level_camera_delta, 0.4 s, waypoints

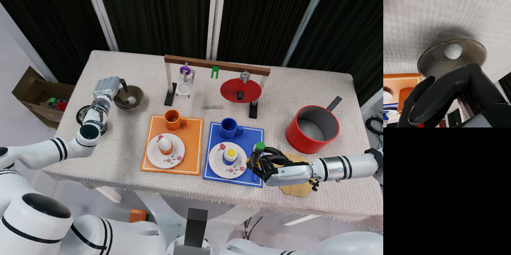R 184 621 258, -41 54 73, -85 7 -52, 20, tips -21 102 111, -40 120 134, -37 79 86, -44 88 62, -63 86 55. L -243 762 539, 53 82 22, -14 -17 98, 40, tips 6 91 118, 25 125 143, 24 83 82, 40 84 70, 57 81 61. Camera 834, 0 88 47, 100 0 0

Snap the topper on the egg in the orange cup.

R500500500500500500480t500500500i500499500r500500500l500500500 L536443455508546520499t500500499m500500500r500500500
